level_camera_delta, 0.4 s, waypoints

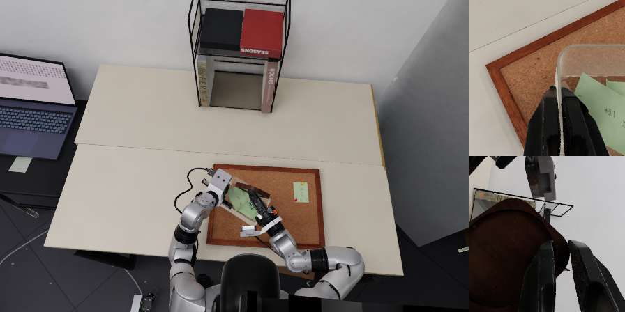R 63 864 321, -55 -13 82, -12 -96 -23, 14. L -8 984 394, 42 63 65, 84 -1 -54, 2. Camera 1098, 1 89 46, 100 -2 0

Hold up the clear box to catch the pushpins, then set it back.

R502501499503501500486 L500500500500500500498
